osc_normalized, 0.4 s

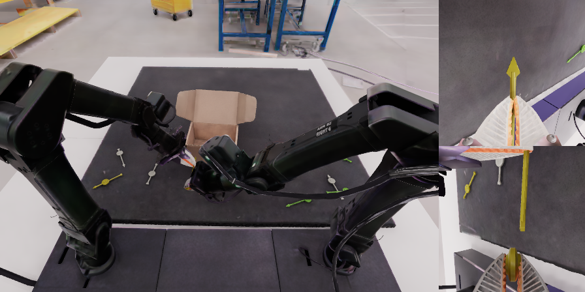R 160 78 115, 33 69 -65, -3 -68 -74, 9. L 249 81 108, -3 -68 -73, 0 -73 68, 2. Camera -220 2 629, 72 0 -69, 0 -100 0

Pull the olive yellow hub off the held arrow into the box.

[0.097, -0.226, 0.118, -0.235, 0.038, 0.018, 1.00, -0.033, 0.058, -0.048, 0.168, -0.003, -0.003, 1.00]
